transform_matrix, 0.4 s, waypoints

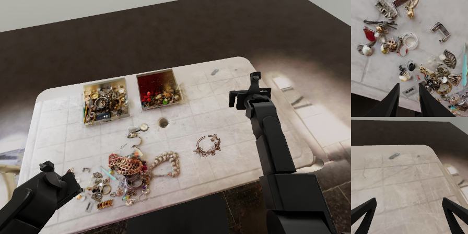R 616 -271 150, 86 -9 -50, -2 -99 15, 99. L 263 363 52, 1 -1 -100, 63 -78 1, 28. Base. Camera 217 27 650, 50 -2 -87, -2 -100 1
right matrix: 0.508 -0.023 0.861 0.616 0.114 -0.989 -0.093 -0.271 0.854 0.145 -0.500 0.150; gripper: 0.099
left matrix: 0.779 0.627 0.010 0.263 0.627 -0.779 -0.005 0.363 0.004 0.010 -1.000 0.052; gripper: 0.028
base: 0.000 0.000 0.000

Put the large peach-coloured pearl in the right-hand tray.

right matrix: 0.508 -0.023 0.861 0.616 0.113 -0.989 -0.093 -0.270 0.854 0.144 -0.500 0.150
left matrix: 0.793 0.609 0.009 0.259 0.609 -0.793 -0.006 0.364 0.003 0.010 -1.000 0.046; gripper: 0.029
